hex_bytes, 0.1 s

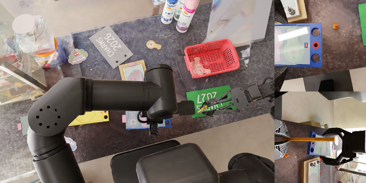R 258 807 137, -85 48 -22, -25 1 97, 6. L 55 850 114, -2 100 0, 5 0 -100, 88. Camera 931, 0 97 26, 100 0 0

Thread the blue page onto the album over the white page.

800800800800800800FFF7B374F7F87EF80D99A41D
